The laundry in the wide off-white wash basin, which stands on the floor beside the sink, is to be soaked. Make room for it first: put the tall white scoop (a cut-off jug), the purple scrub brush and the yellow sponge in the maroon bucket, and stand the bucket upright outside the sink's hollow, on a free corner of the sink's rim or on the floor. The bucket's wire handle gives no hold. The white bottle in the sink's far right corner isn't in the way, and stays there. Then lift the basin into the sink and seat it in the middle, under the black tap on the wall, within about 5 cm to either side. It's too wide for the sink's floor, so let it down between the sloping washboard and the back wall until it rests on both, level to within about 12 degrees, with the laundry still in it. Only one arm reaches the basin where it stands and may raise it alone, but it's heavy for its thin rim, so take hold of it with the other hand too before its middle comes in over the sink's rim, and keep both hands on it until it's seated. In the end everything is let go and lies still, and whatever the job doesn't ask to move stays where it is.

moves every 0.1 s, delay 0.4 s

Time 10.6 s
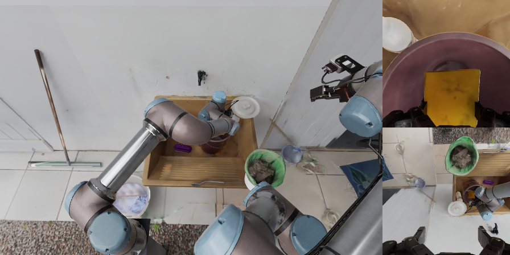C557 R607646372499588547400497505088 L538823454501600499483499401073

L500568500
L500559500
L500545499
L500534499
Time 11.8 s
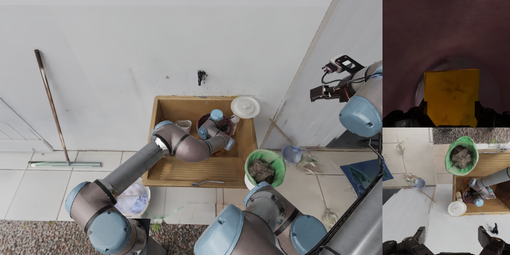C557 R607646372499588547400497505088 L538860454502600499483500401086

hold
L500491500
L500482500
L501465500
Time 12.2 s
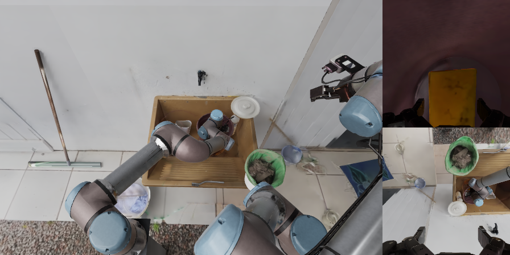C557 R607646372499588547400497505088 L538860454502600499483500401087

L503448502
L502433502
L502422501
L497415499
L492411497
L481408493
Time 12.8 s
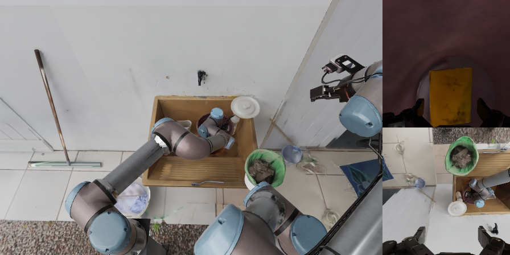C557 R607646372499588547400497505088 L538853454501600499483499401087

L470406489
L454412484
L442418479500501500500
L427437475501502500488
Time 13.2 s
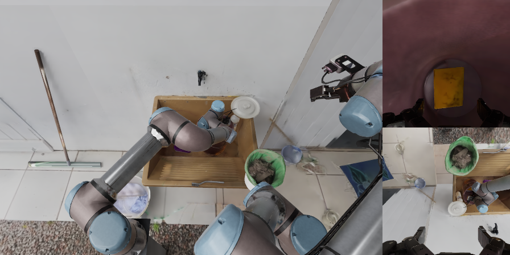C557 R607646372499588547400497505088 L536830453501600499483499401087

L416453472501502500488
L409475471501502501481
L405493471501501501481
L409516476501501501483
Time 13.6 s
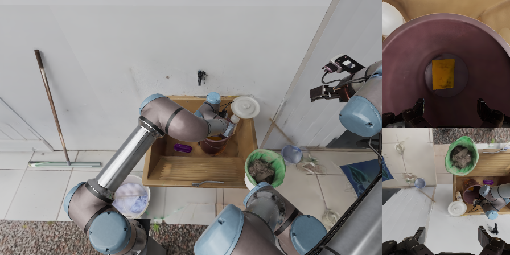C557 R607646372499588547400497505088 L526813449501600499483499402087

L414535480501501501488
L429554489501501500490
L442568496500501500493
L457576500
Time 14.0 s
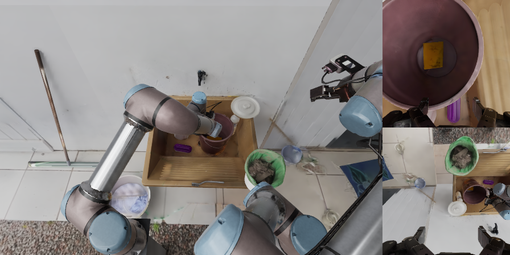C557 R607646372499588547400497505088 L504808442501600499481499402071

L469576504
L480568507
L486561507
L490548506
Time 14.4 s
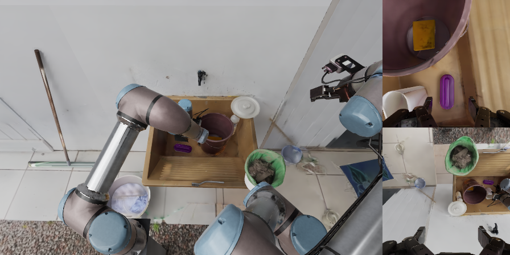C557 R607646372499588547400497505088 L487821439500600500481500402062

L493537505
L496524503
L498514502
L499507501
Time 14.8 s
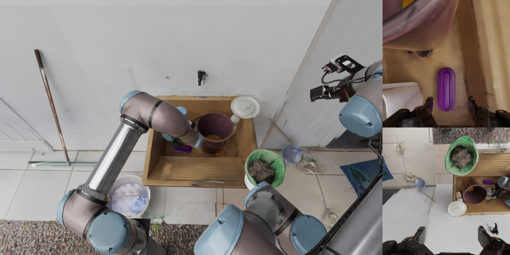C557 R607646372499588547400497505088 L482837440500600499480499402061

L499503501
hold
hold
hold
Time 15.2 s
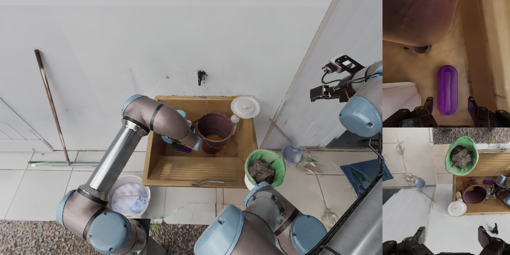C557 R607646372499588547400497505088 L481843441500600499480499402061

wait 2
L501508500502500500500
L501516501
L501530502504500500500
L501542503505500499500
L501545503505500499500
L500545502504500499500
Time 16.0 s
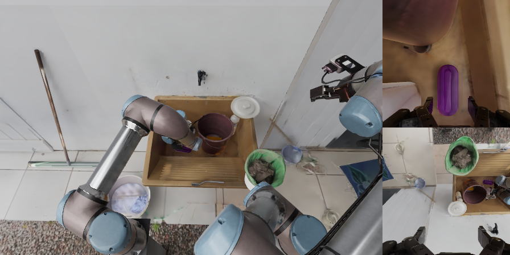C557 R607646372499588547400497505088 L481844441501600500480500402061

L500542501
L500539501
L500533501
L501527501
